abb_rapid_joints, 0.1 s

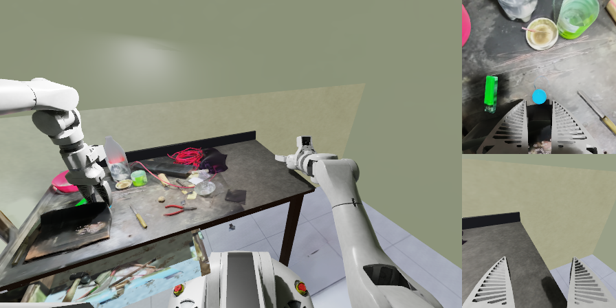R joints -67 0 1 -102 -1 -54 1, 515 -245 93, 91 -2 -42, -2 -100 1, 119. L joints -17 54 117 -52 -88 76 -17, 282 514 40, 7 3 -100, 1 -100 -3, 47. Base. Camera -239 23 527, 88 1 -48, 0 -100 -1
T_ROB_R: MoveAbsJ [-66.9,-0.3,0.9,-102.1,-1.0,-54.0,0.7], vmax, fine, tool0;
T_ROB_R: g_MoveTo 119.0;
T_ROB_L: MoveAbsJ [-17.2,53.6,117.2,-51.8,-87.8,75.7,-16.6], vmax, fine, tool0;
T_ROB_L: g_MoveTo 46.9;
Set_base [0.0,0.0,0.0];

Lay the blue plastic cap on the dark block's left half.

T_ROB_L: MoveAbsJ [-19.0,52.6,121.5,-51.6,-91.3,73.4,-15.9], vmax, fine, tool0;
T_ROB_L: g_MoveTo 48.5;
